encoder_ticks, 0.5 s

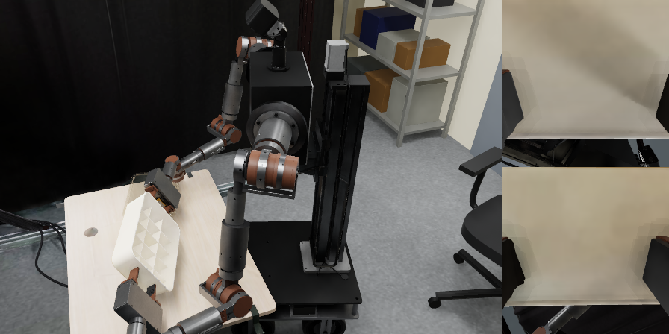R joints -77 97 64 -69 94 47 21, 484 155 151, 7 100 -4, -49 -1 -87, 69. L joints -92 -71 44 -80 -103 120 -34, 474 475 155, 9 -99 -5, 48 0 88, 71. Torso joints 413. Base. Camera 183 1365 1153, -1 -83 -56, -100 2 0
1174,3156,2777,1267,3118,2586,2292,69,998,1235,2544,1140,880,3412,1661,71,413,0,0,2048

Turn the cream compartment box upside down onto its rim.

1204,3156,2765,1318,3183,2637,2017,69,1011,1250,2554,1166,840,3438,1899,72,413,0,0,2064
